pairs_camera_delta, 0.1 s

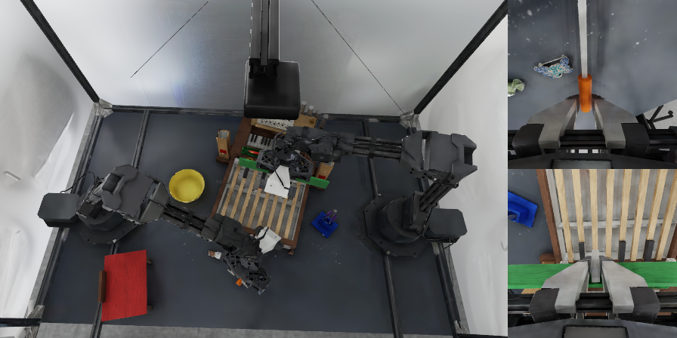R 81 24 897, -5 50 86, -96 -26 10, 10. L -38 330 913, -13 63 76, 77 55 -33, 15. Camera 998, 2 -43 -90

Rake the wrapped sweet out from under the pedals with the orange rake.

R: position x=+0 y=+0 z=+0 rotation rx=+0.0 ry=+0.1 rz=-0.1 grip=-10 | L: position x=-32 y=+18 z=-12 rotation rx=-1.8 ry=+1.3 rz=+5.9 grip=-15
